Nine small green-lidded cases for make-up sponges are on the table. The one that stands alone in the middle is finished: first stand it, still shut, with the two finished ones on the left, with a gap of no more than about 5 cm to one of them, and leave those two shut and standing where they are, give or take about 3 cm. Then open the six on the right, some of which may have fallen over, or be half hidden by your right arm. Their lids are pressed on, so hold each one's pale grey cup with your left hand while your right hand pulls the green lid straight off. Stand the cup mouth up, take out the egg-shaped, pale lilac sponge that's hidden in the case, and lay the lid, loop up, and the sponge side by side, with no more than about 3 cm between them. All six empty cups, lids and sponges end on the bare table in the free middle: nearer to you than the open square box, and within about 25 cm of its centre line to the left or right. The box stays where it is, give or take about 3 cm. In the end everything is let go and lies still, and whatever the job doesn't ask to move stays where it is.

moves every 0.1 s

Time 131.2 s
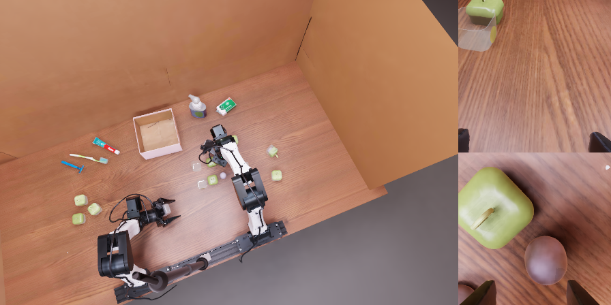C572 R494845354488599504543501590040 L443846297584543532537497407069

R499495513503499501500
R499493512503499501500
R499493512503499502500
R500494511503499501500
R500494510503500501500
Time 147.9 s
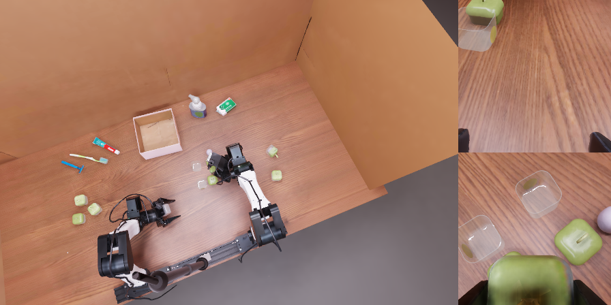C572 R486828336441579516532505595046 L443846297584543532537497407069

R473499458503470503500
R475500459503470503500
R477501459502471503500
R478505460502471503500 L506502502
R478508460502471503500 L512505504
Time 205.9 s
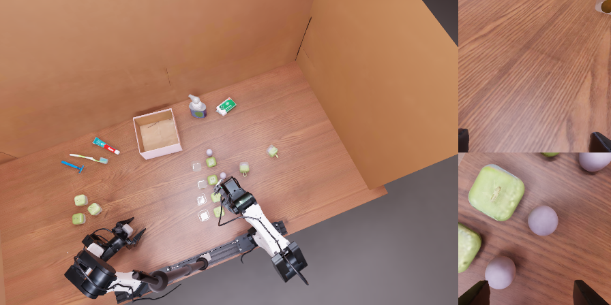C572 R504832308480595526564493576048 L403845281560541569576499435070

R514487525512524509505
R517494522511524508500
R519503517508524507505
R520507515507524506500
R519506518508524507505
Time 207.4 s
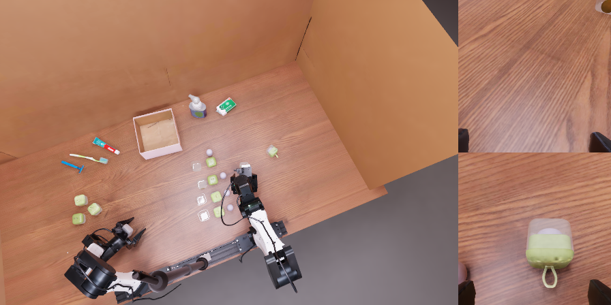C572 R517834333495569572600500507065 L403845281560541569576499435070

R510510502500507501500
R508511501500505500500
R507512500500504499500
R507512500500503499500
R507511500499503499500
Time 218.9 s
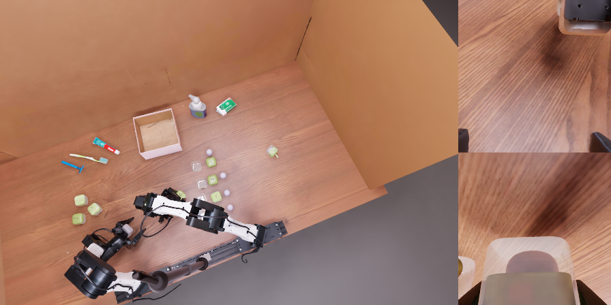C572 R448846313532587538425499566046 L403845281560541569576499435070

R511513497501498494500
R511510497501498494500
R511509497501498494500
R510508497501498494500
R510508497501498494500
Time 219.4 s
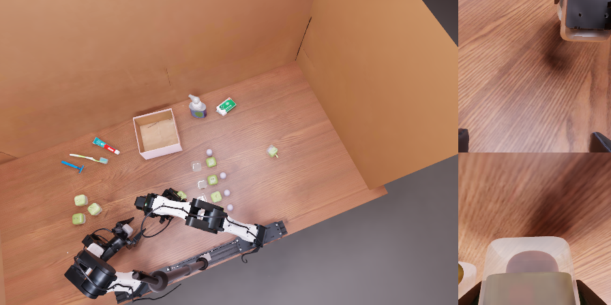C572 R449848312533586538425500566046 L403845281560541569576499435070

R507507498501498496500
R505505499501499497500
R503502500
hold
hold
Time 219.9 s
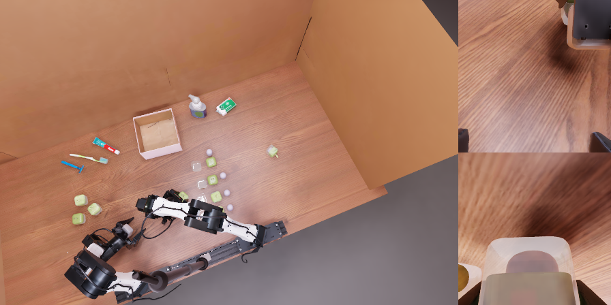C572 R450849312536585539424502565046 L403845281560541569576499435070

hold
hold
R500500500500500500528
R500500500500500500528
R500500500500500500514
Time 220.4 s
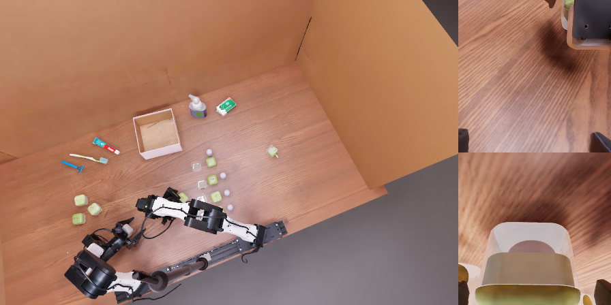C572 R450849312536585540424502565073 L403845281560541569576499435070

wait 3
R494485501501500503500
R487469503501500505500
R488457503501500506500
R486449504501500508500
R492459502494500512500
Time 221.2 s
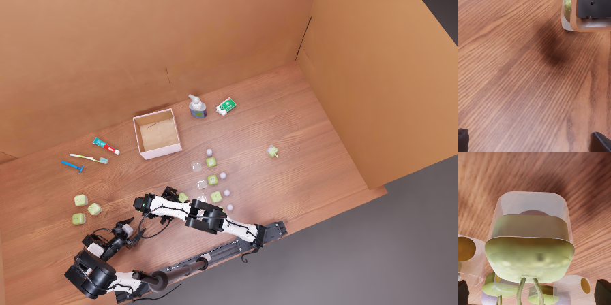C572 R450842312537584539424504564073 L403845281560541569576499435070

R492467501488500517500
R495475499482500520500
R503483498478500518500
R506489494476499516500
R504490490475499516500
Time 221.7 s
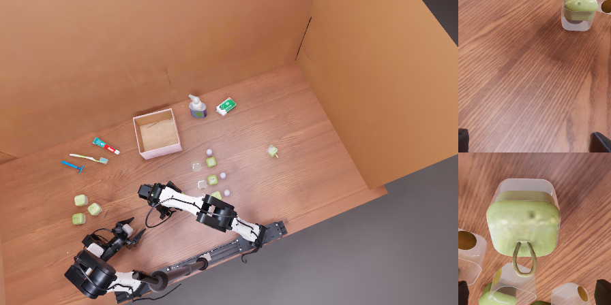C572 R450839313522595521424503565073 L403845281560541569576499435070

R500488489475499518500
R497485490476499521500
R495483491476499522500
R495481491476498522500
R493481490476498523500
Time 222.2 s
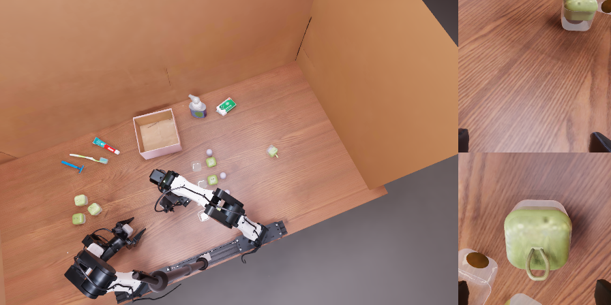C572 R452839312503600494424506565073 L403845281560541569576499435070

R493481490476498523500
R492480490477499524500
R491479490477499524500
R491478490477499525500
R490477491477499525500
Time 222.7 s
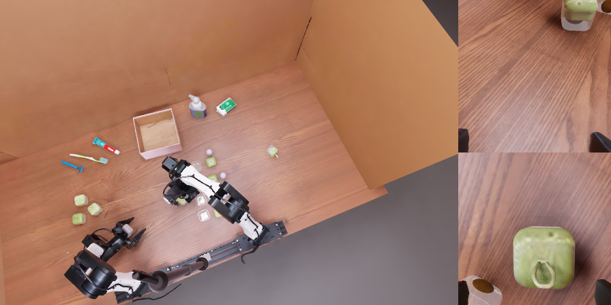C572 R451839310482593467424508565073 L403845281560541569576499435070

R491479492478499525500
R491482493478499524500
R492497493483499519500
R492508494488499513500
R494514494492500508500
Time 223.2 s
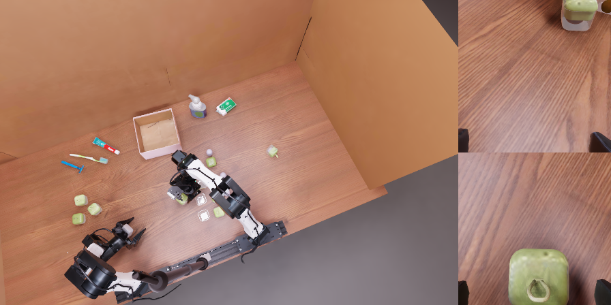C572 R450840309465581452422504563073 L403845281560541569576499435070

R495509496494501506500
R496506497495501505500
R497505498496501504500
R497505498496501504500
R497504498496501504500
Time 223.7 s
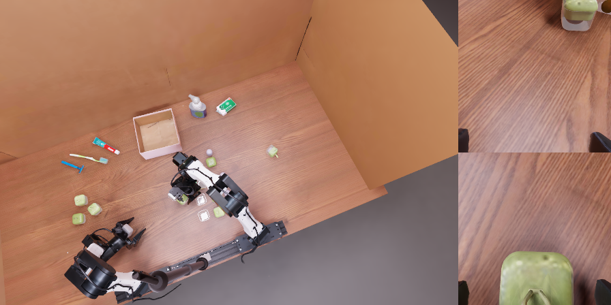C572 R449846309464580451422503563073 L403845281560541569576499435070

R497504498496501503500
R497503498496501503500
R497503499496502503500
R498502499496502504500
R498499498496502503500
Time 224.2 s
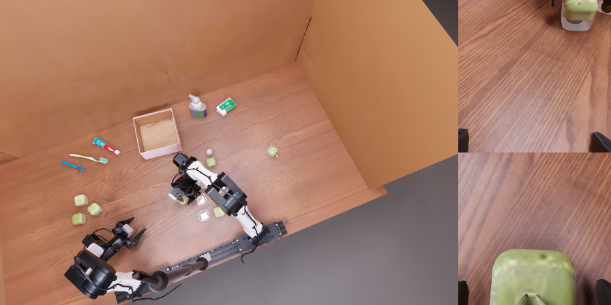C572 R449849309464580451422503563073 L403845281560541569576499435070

R498497497495501503500
R497495498496501503500
R497494499496501504500
R496493500497502504500
R496493500497502504500
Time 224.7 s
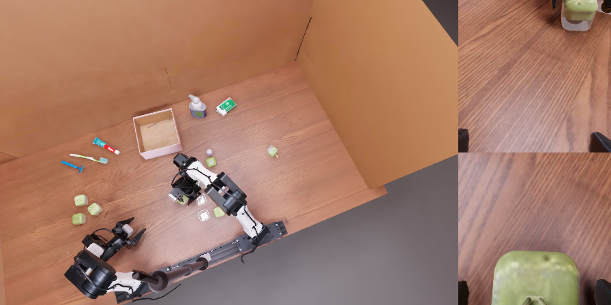C572 R449849309464579450422504563073 L403845281560541569576499435070

R497494499497501503500
R498495500498501503500
R499496502
R500497501
R500498501
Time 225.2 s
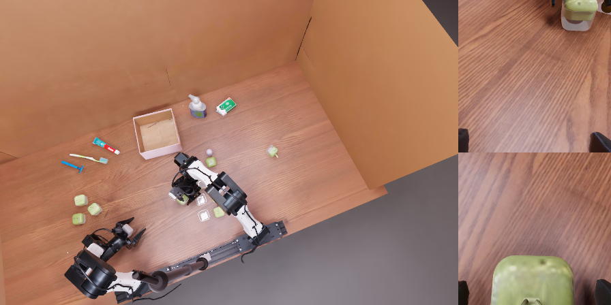C572 R448848309461576449423503564073 L403845281560541569576499435070

hold
hold
R500499500500500500495
R500499500500500500495
R500499500501500500494
R500499500501500500494
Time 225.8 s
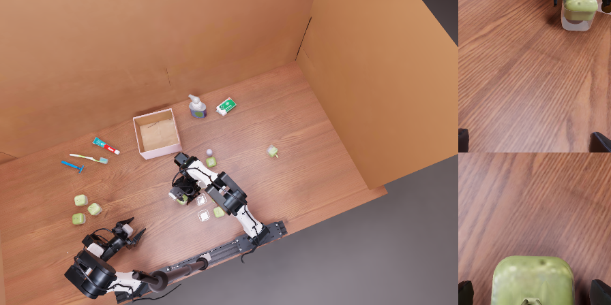C572 R448848309461576449423503564066 L403845281560541569576499435070

R500499500500500500494
R500499500500500500494
R500499500500500500494
R500499500501500500494
R500499500501500500494
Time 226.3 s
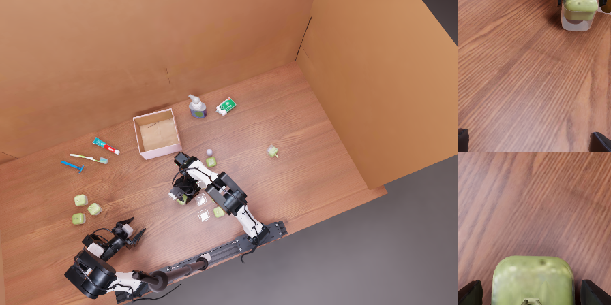C572 R448848309461576449423503564055 L403845281560541569576499435070

R500499500500500500494
R500499500500500500494
R499499501501500500494
R499499501501500500494
R500499500500500500494
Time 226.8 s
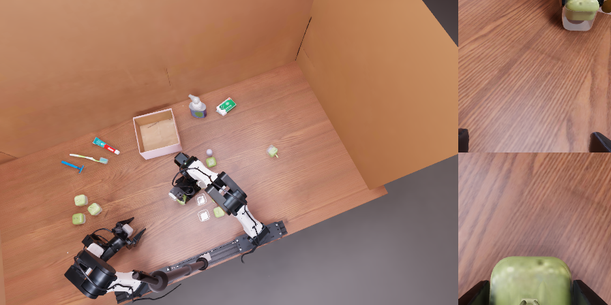C572 R448848309461576449423503564046 L403845281560541569576499435070

R500499500500500500494
R500499501501500500495
R499499501501500500495
R495485505502500502507 L506504505500504500500
R491472509504500503500 L513507509500508500500
